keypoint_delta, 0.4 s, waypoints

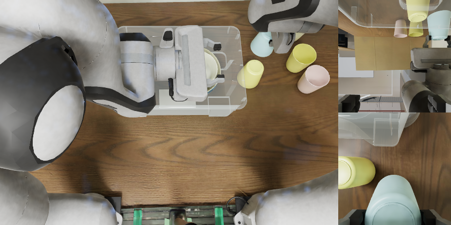R 327 755 519, 0 100 -1, -4 1 100, 58. L 132 636 349, 100 0 3, -3 0 100, 77. Camera 891, 1 95 32, 100 -1 0

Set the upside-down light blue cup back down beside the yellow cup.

R501548501500501506500499496 L500500500500500504500500495
